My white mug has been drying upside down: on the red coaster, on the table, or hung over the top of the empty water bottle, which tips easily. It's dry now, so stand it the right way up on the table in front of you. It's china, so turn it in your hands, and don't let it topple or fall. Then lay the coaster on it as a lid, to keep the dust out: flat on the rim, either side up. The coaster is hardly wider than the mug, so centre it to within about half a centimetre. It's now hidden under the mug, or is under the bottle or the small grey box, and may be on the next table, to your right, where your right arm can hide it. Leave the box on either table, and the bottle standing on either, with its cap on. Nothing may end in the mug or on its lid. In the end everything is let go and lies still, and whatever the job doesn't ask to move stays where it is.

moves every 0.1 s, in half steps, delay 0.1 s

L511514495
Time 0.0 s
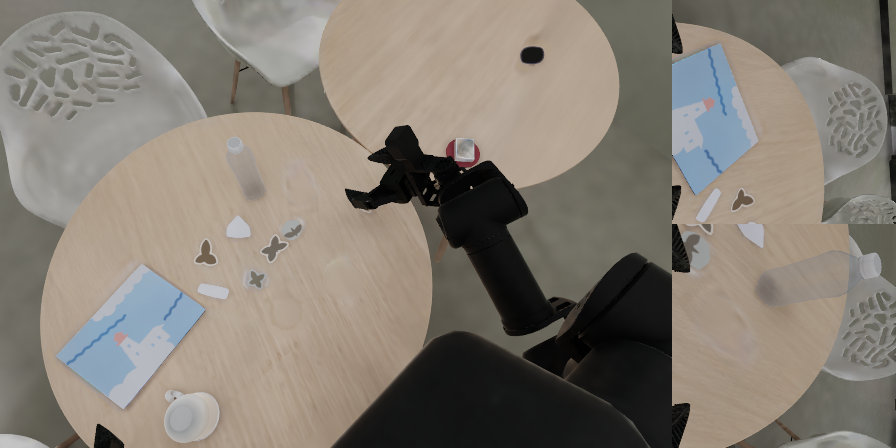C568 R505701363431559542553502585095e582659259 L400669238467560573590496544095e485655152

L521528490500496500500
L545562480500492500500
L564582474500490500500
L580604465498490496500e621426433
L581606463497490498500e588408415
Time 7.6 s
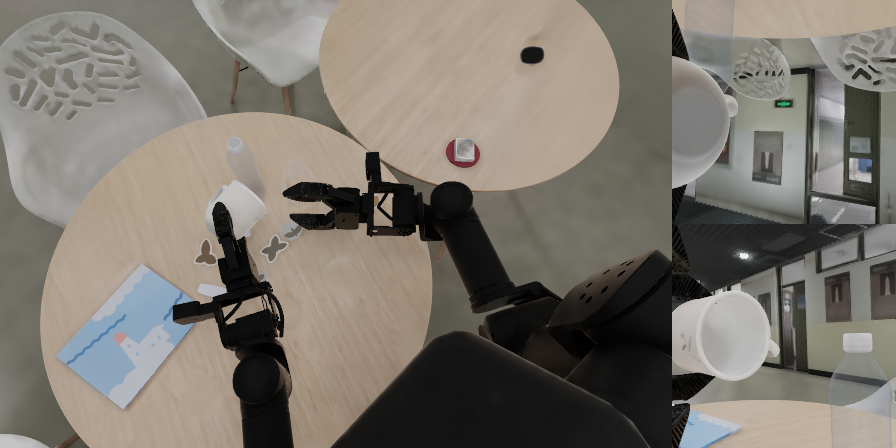C568 R466684335400503506503600497095e568659271 L442684337471504596496400502080e479661193

R489500502
R478500504
R455498505
R438498506e488494528
R424496504e486492534
R426506498
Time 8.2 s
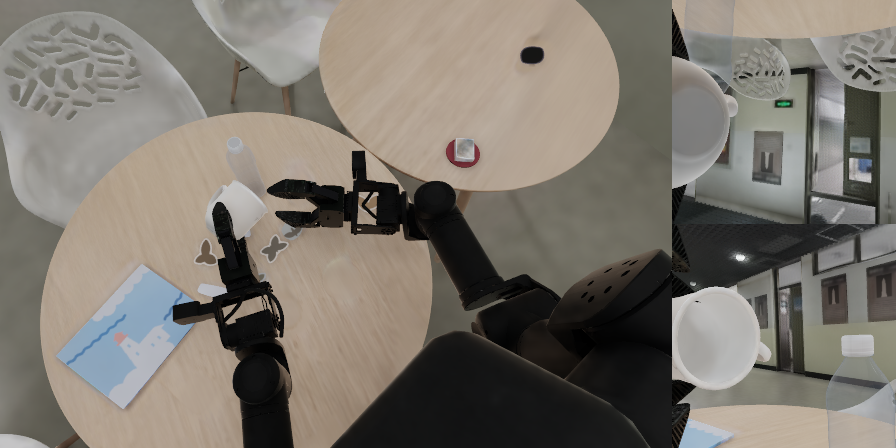C568 R457684336400503507503600497095e565658274 L442684337471504596496400502080e479661193

R436500502
R444494503
R454496503e491490528
R458496500e498490530
R480504498501496498475
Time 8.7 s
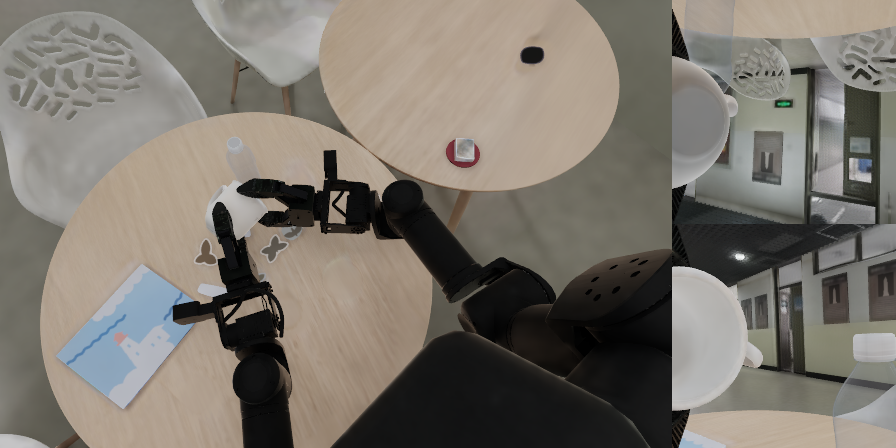C568 R443684337400503506503600497095e560657279 L442684337471504596496400502080e479661193

R493500500501498498475
R499498504500500500478
R501500503500500500483e509498508
R501500503500500500483e509498508
R501502503500500500483
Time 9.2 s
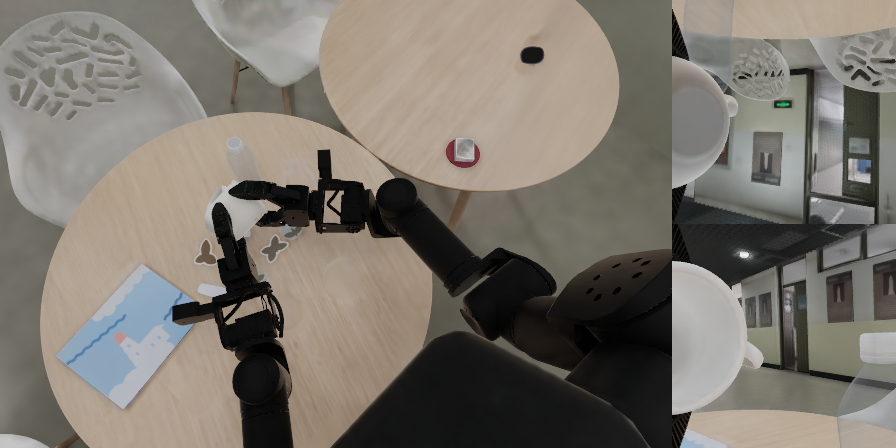C568 R441685336400503505503600497088e561656282 L442684337470504595495400503080e479661193

hold
hold
hold
hold
L500500500500502500516
L500500500500502500516
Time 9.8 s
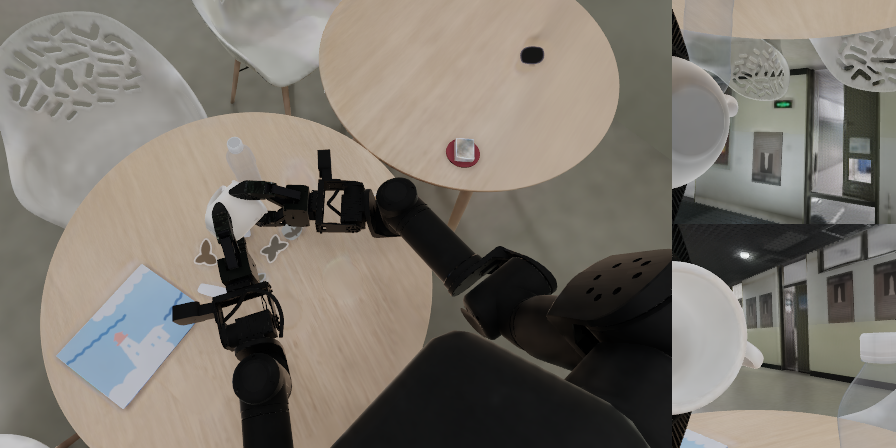C568 R441685336400503505503600497088e561656283 L442685337471504596496400503080e479661193

L500500500500500500514
R499496502e521496515 L498502499500498500507e467498495
R498494499e526494518 L505504479e465500473
R502502494 L513504463
L520502422
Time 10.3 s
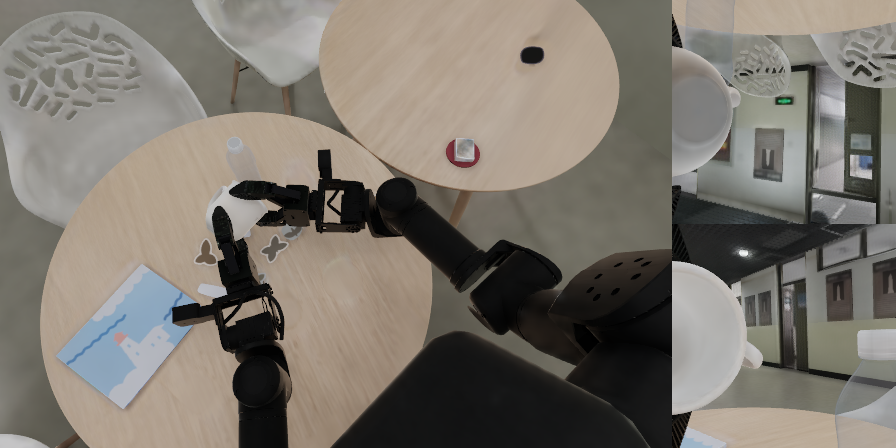C568 R441685336400504505504600498088e564655284 L443683335471502596496400501095e475661189

R501496503 L526502389
R504504498506500495490 L478484388e468488384
R508512491514498490490e538496512 L429466402e441478399
R521528483531498480490e557498505 L391442415
R532546471542494471490 L387440420
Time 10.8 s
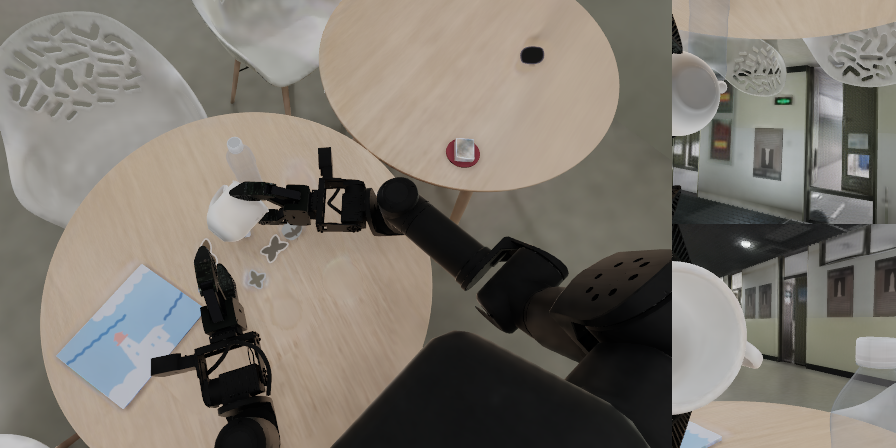C568 R442686337401508506509599506088e568655285 L437677312471503596496400502095e469659167

R541552462550494466490 L380440420
R542554463554494464490 L382440421
R543552459554492464490 L386444426e456460443
R541554458552492463490 L392448431e465462452
R541552458554492464490 L418464446
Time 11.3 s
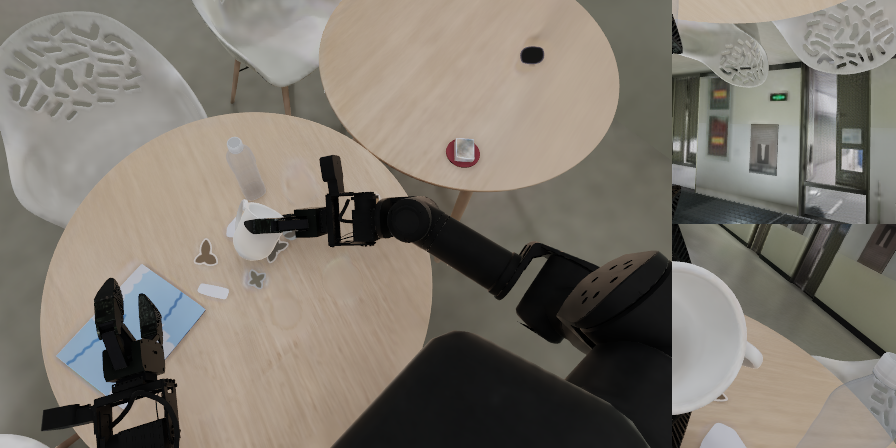C568 R452699331407536512537578550088e582655281 L410661294472503596496400502095e455650151

R539552454553492466490 L443478463
R539552454551492465490 L477496484
R537552453551492465490 L489502495
R536550454550492466490 L498508499
R536550452550492466490 L498508499
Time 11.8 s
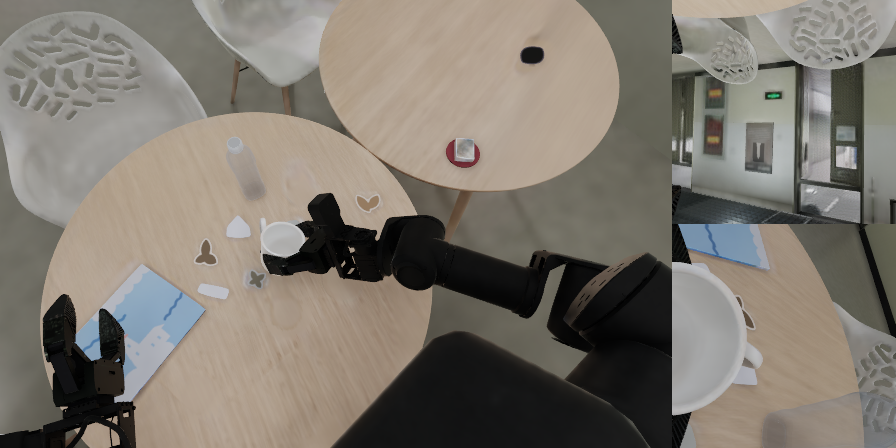C568 R463712325422554532553529580088e590653278 L401656288471503596497400502095e452645147

R526548459537494474490e506504477 L498506499
R515544464523494484490e499506477 L498506499
R509546477507498493490 L498506499
R505548482 L498504499
R501534488
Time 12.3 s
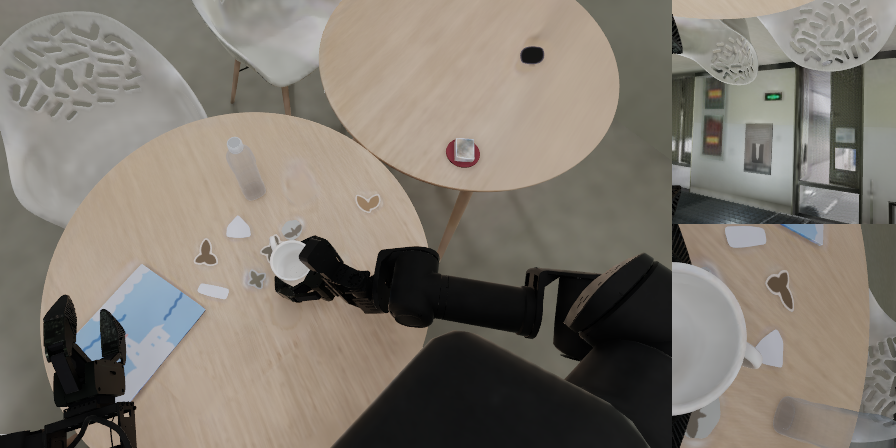C568 R468723320430557543553500585088e590654274 L401656288471503596496400502095e451645147

R500522490
R500512490
R502512489
R504512488
R504512488
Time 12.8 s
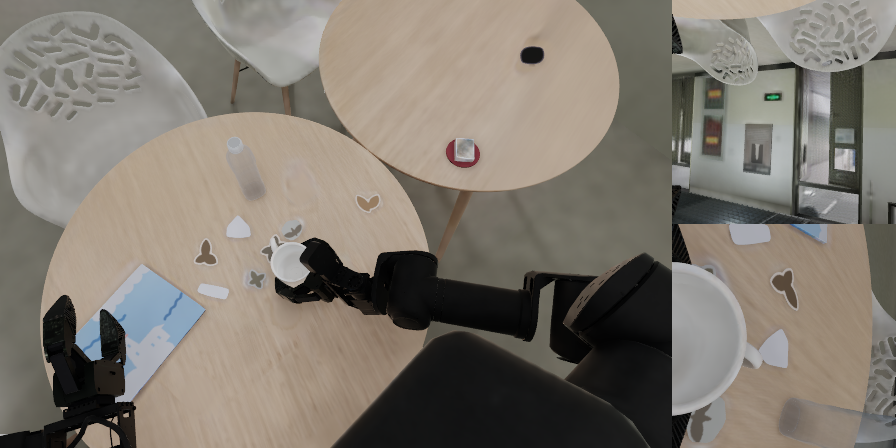C568 R467725320430556544553500585088e589655273 L400656288471503596496400502095e451645147

R505512486
R505512486
R505510489
R505510489
R505510489
R505510489
R505510489499498497514
R505510489499498497508
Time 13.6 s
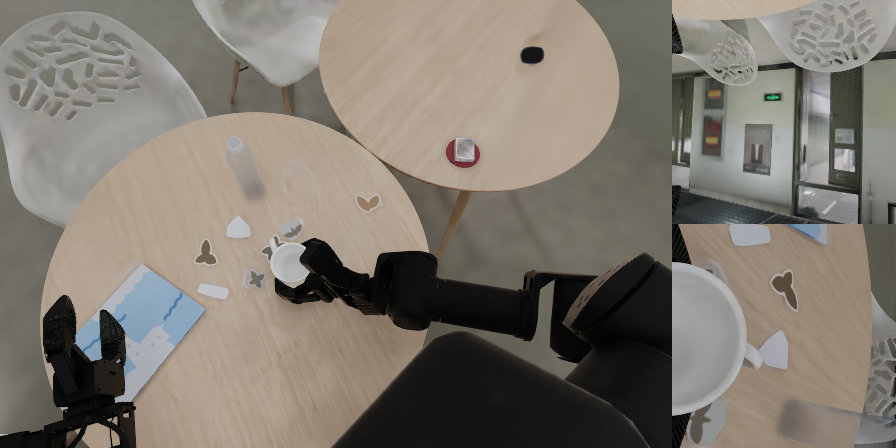C568 R467726320430556543553500585088e589655273 L400656288471503596496400502095e451645147

R504508491498498499507
hold
R512488494
R525478485
R556454468
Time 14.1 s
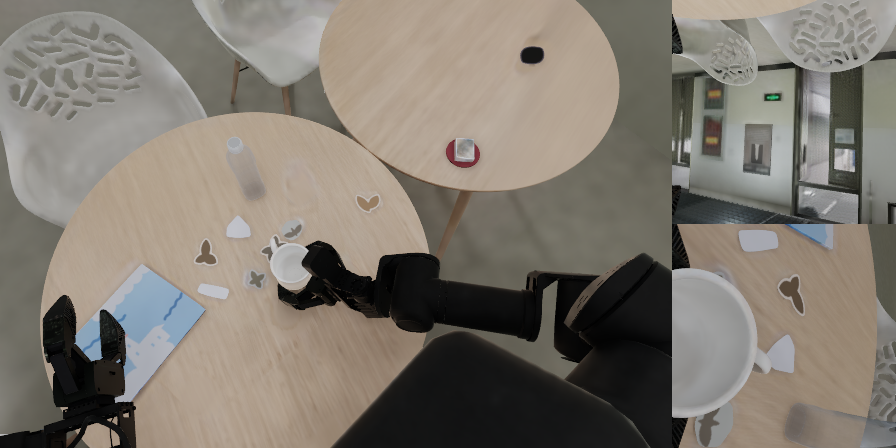C568 R469726317430557542552500586095e592654273 L400656288471503596496400502095e451645147

R578436454
R598448480497508498500
R609466514493518495500
R616484561490528493500e563462475
R615496584487532491500e547470474
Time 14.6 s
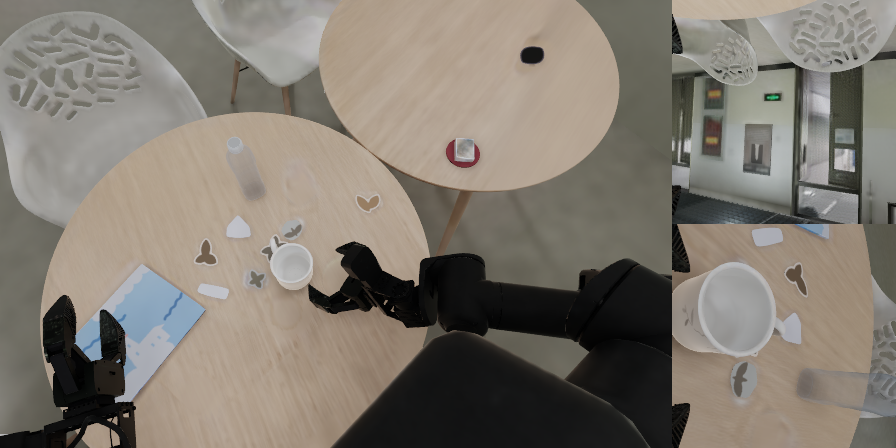C568 R490714316435560546559502581095e610645271 L400656288471503596496400502095e451645147

R616502599487536491500
R613498600487536494500
R615498601487536494500
R615498601488536492500
R616500604488536492500e502500494
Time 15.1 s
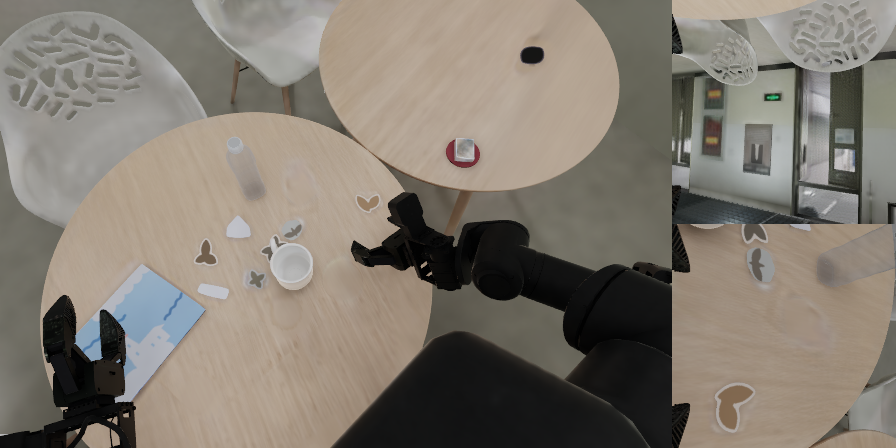C568 R518715338454570554581508558095e618640268 L400656288471503596496400502095e451645147

R614500603488536492500e494506498
R614496603487538494500
R609494606487538494500
R609492609490536493500
R608490611490536493500
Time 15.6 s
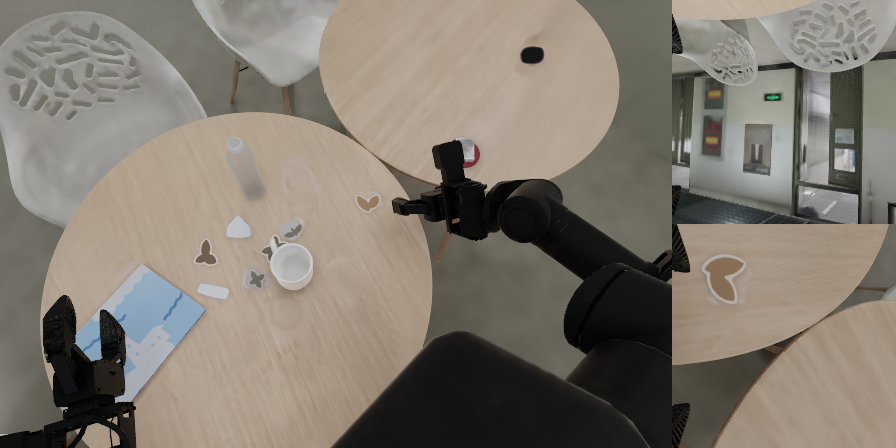C568 R546716361478581555595507529095e616640271 L400656288471503596496400502095e451645147

R609492609488536492500e467510555
R608490611490536493500e461508563
R596488605491536496500
R591490597491534496500
R564488573494524498500
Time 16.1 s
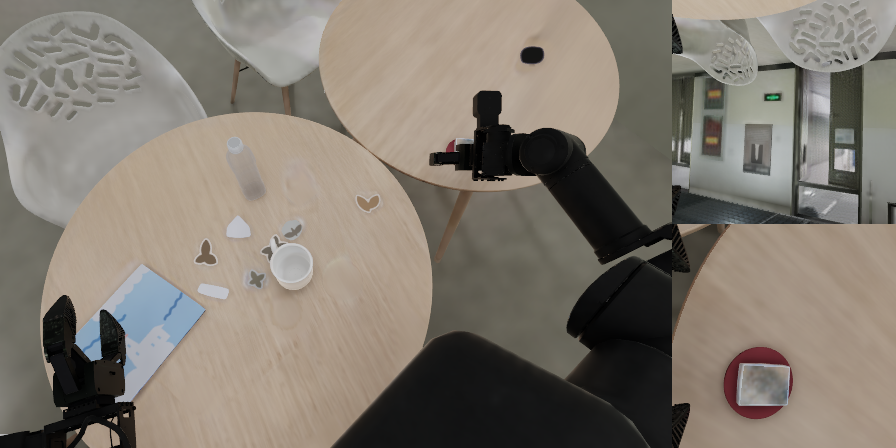C568 R574717384500588548600501498095e610640284 L400656288471503596496400502095e451645147

R541488553497514498500
R516492526498506499500
R504494512
R497496505
R498498503
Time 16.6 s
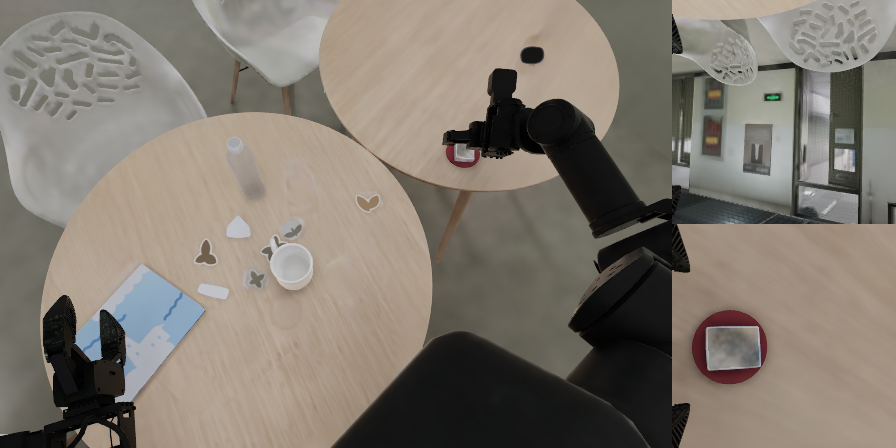C568 R582716393505589545599500489095e607638293 L400656288471503596496400502095e451645147

R498498503
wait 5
R505512506
R511526512500498500500
R518550520500496500500
R525566527500494500500
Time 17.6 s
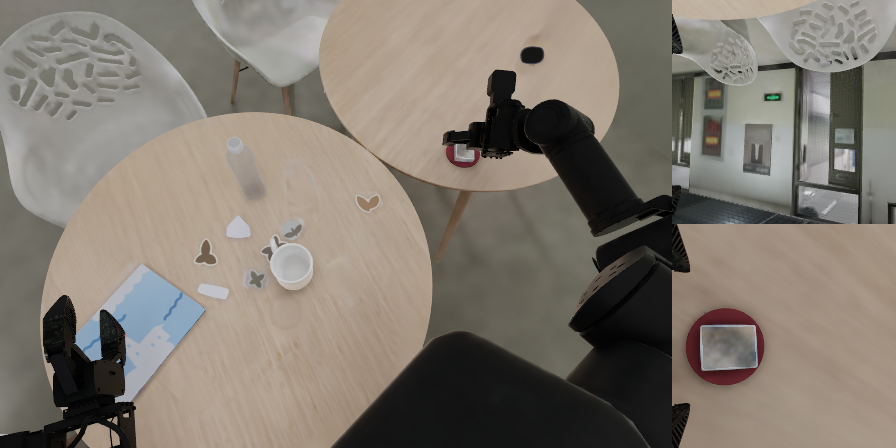C568 R583720395504589546599500490095e606637295 L400656288471503596496400502095e451645147

R520568528
R510560528
R498546528500500500486
R497538522500500500486
R495532518499500502476
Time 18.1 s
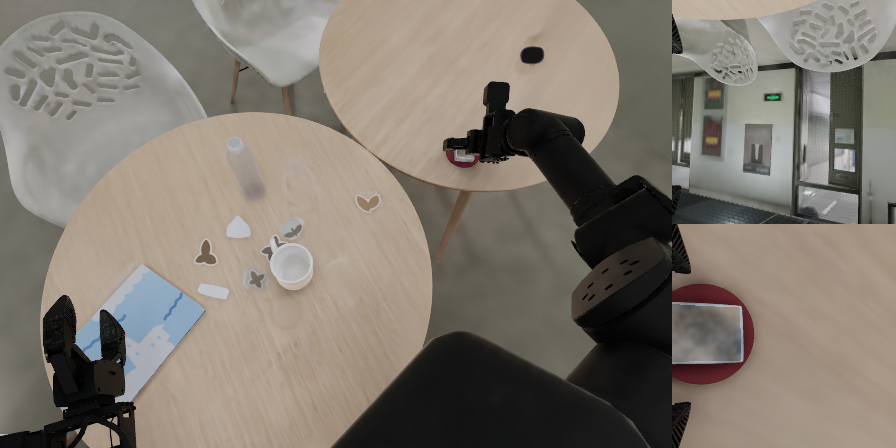C568 R587734401504589546600499492090e599636302 L400656288471503596496400502095e451645147

R494530515499500502482
R493514510502500501471
R492504504502500501478
R496500499500500500474
R499502497497500501483
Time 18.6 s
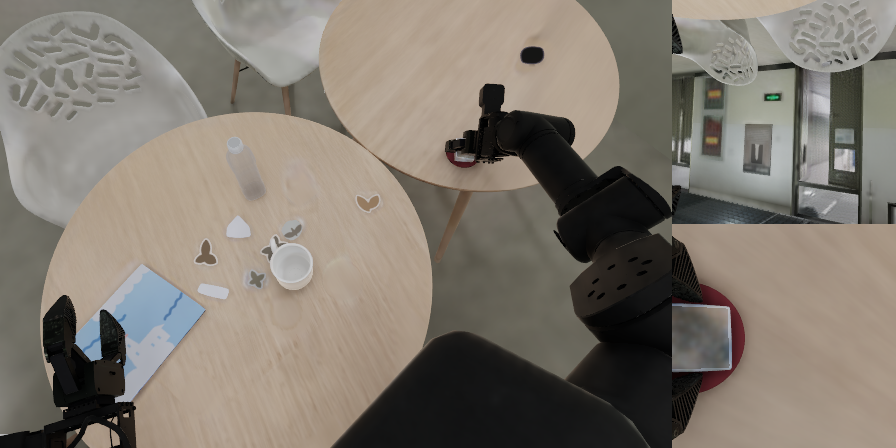C568 R586739404504588547600500492054e593636306 L400656288471503596496400502095e451645147

R499502497499500502489
R498500499500500500490
R499502497500500500490
hold
hold
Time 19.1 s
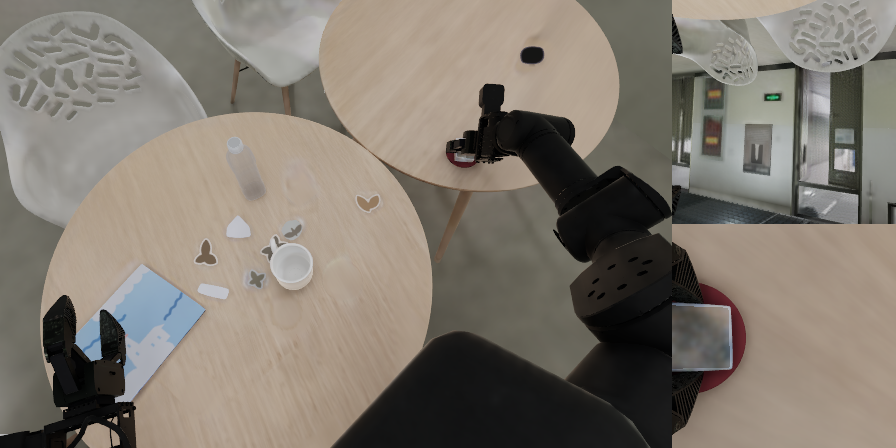C568 R586739404504589546600500492051e594635306 L400656288471503596496400502095e451645147

hold
R501482498
R503464499
R550460498501508498490
R592470490501516498490
R634488478499522497490
R648498476499526497490
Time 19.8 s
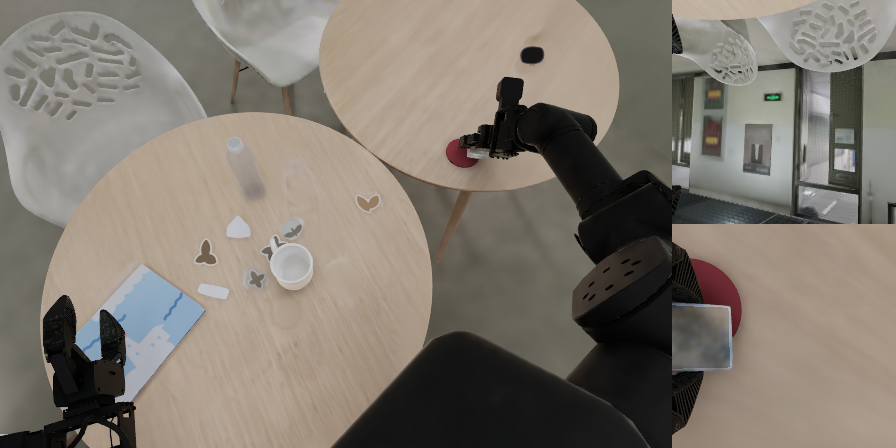C568 R596732402506589546599501485051e601634303 L400656288471503596496400502095e451645147

R626510480499522497490
R592518483499516497490
R547528491501508498490
R521536498
R499530502
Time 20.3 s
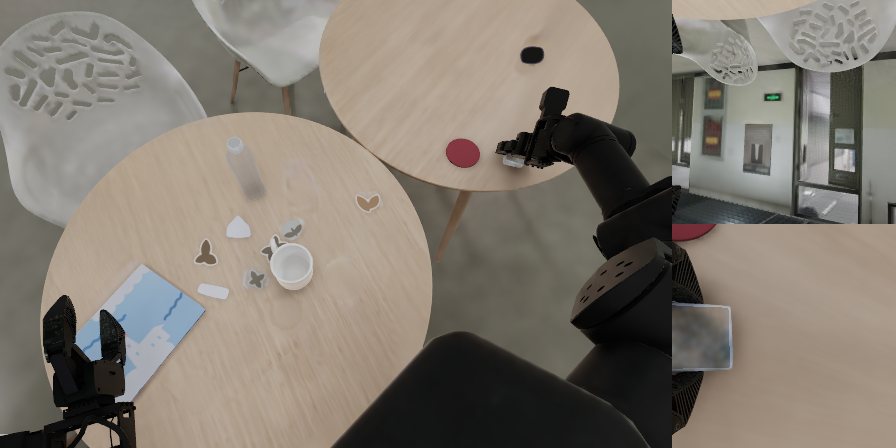C568 R619737398513589545596500472051e605632302 L400656288471503596496400502095e451645147

R493518503
R495506507
R498502503
hold
hold
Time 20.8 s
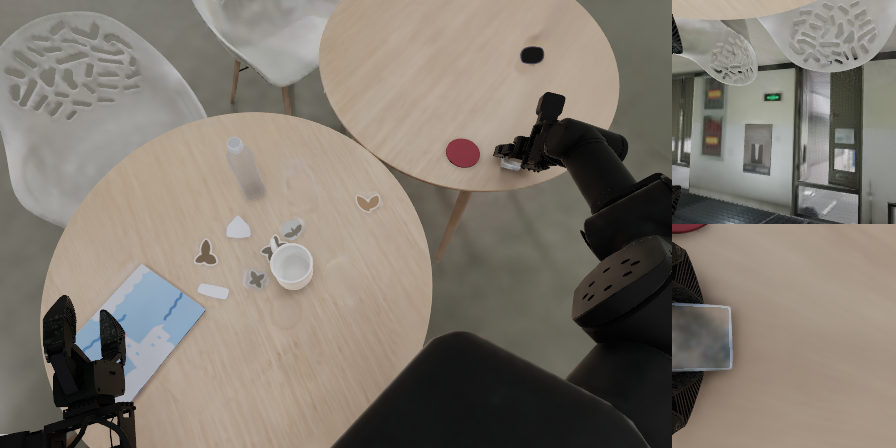C568 R619740399513588545596500471051e602633304 L400656288471503596496400502095e451645147

hold
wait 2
R498502499499500502514
R498502499499500502510
R499500497498500499540
R502498501501500498537
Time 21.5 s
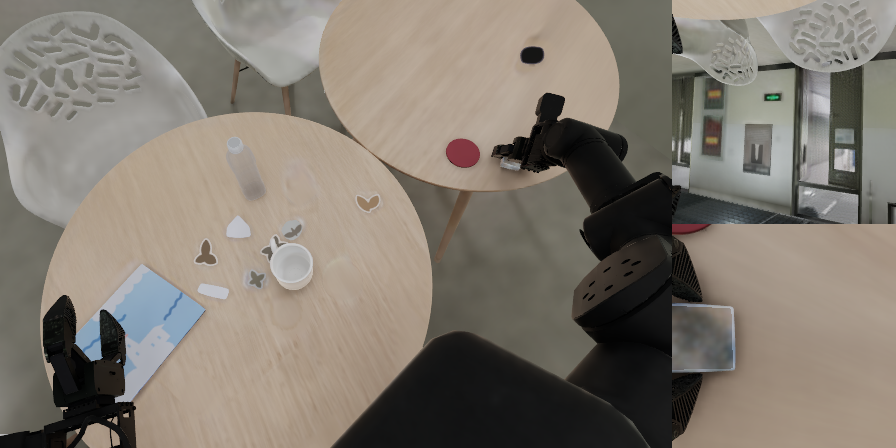C568 R618740398513589544596500471062e602633304 L400656288471503596496400502095e451645147

R498484496500500500529
R497470486500500500513
R488450479
R478442468504496498500
R430464474509488497500
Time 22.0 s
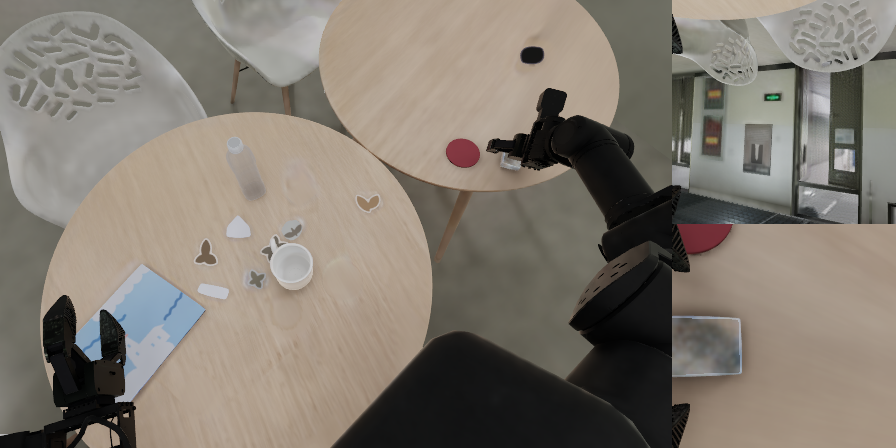C568 R615733396513588545596501471095e607634297 L400656288471503596496400502095e451645147

R393492480515482496500
R370508484517480497500
R377508485515482496500
R410504489509486497500
R439502494506490499500
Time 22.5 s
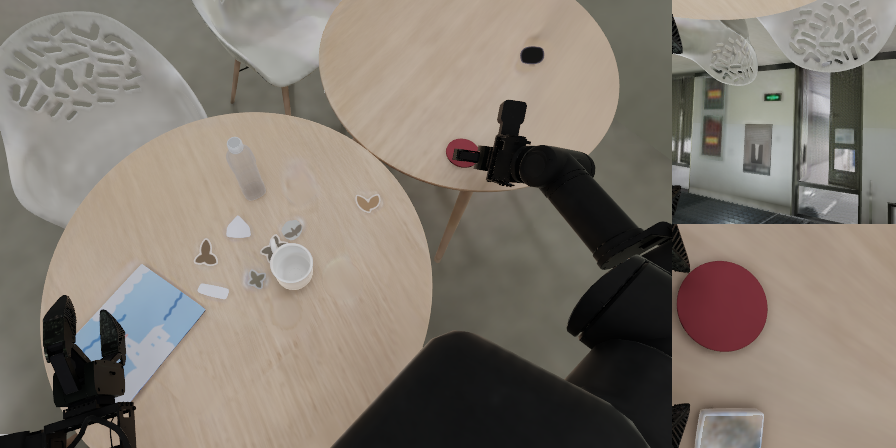C568 R590731393509582557599500485095e609641285 L400656288471503596496400502095e451645147

R474496502e487512494
R489496502e489510495
R497496505
R497494505
R498496503
